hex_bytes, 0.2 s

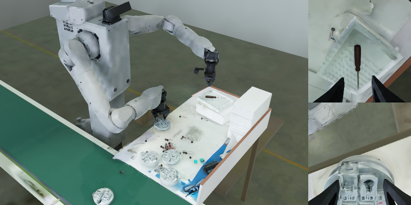R 43 1310 1717, 2 100 1, 88 -2 47, 58. L 361 1117 1855, 0 100 1, 13 -1 99, 37. Camera 1348, 0 56 83, 100 0 0

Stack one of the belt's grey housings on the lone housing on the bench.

7FA8137887FD7FB809591800800800800800800952
